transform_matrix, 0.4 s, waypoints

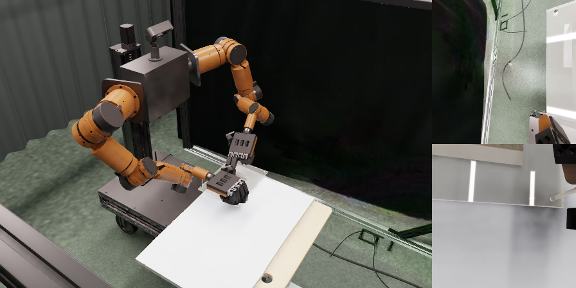R 505 -106 38, 18 24 -96, -79 61 0, 8, tips -96 -84 138, -89 -102 138, -54 -102 130, -37 -90 43, -19 -109 34. L 340 155 38, -9 41 -91, 72 -61 -35, 151, tips -95 46 167, -184 205 108, -160 230 105, -37 91 43, -18 109 35. Camera 1210 -1358 1351, -46 68 -56, 83 56 0
right matrix: -0.581 -0.795 0.176 0.505 -0.759 0.607 0.236 -0.106 -0.294 0.003 -0.956 0.038; gripper: 0.008; thumb: -0.096 -0.084 0.138; index: -0.089 -0.102 0.138; middle: -0.054 -0.102 0.130; ring: -0.037 -0.090 0.043; little: -0.019 -0.109 0.034
left matrix: 0.691 0.717 -0.087 0.340 0.680 -0.605 0.414 0.155 0.244 -0.345 -0.906 0.038; gripper: 0.151; thumb: -0.095 0.046 0.167; index: -0.184 0.205 0.108; middle: -0.160 0.230 0.105; ring: -0.037 0.091 0.043; little: -0.018 0.109 0.035

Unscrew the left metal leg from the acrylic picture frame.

right matrix: -0.582 -0.794 0.176 0.504 -0.758 0.608 0.237 -0.109 -0.295 0.005 -0.955 0.042; gripper: 0.028; thumb: -0.096 -0.079 0.144; index: -0.089 -0.107 0.149; middle: -0.066 -0.122 0.144; little: -0.019 -0.110 0.034
left matrix: 0.691 0.717 -0.087 0.340 0.680 -0.605 0.414 0.155 0.244 -0.346 -0.906 0.037; thumb: -0.094 0.046 0.167; index: -0.184 0.205 0.107; middle: -0.160 0.229 0.103
